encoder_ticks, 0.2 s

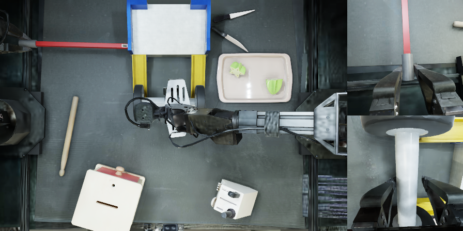R joints -2 21 12 -23 42 11, 65 3 41, 28 27 -92, 96 2 29, 42. L joints 108 -6 53 -42 64 131, 221 405 63, -1 -63 -77, -100 -2 2, 19. Camera -1 1 854, 3 -1 -100, 1 -100 1
2028,2289,2180,1784,2525,2176,42,3272,1975,2649,1574,2772,3539,19

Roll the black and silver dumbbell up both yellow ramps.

2002,2293,2180,1731,2527,2193,42,3272,1975,2649,1574,2772,3539,0
